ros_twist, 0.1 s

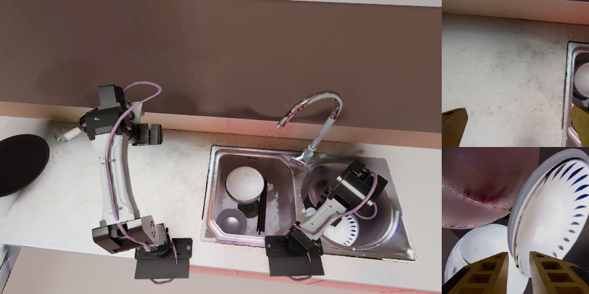R 132 -426 121, 6 -32 -95, -77 -62 16, 19. L 276 272 521, 47 -2 -88, 1 -100 2, 94. Camera -169 27 1145, 54 -1 -84, -2 -100 -1

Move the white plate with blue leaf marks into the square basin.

right_twist: {linear: {x: 0.001, y: -0.014, z: -0.026}, angular: {x: 0.00, y: 0.00, z: 0.00}}
right_gripper: {position: 0.018}
left_twist: {linear: {x: 0.000, y: 0.000, z: 0.000}, angular: {x: 0.00, y: 0.00, z: 0.00}}
left_gripper: {position: 0.094}
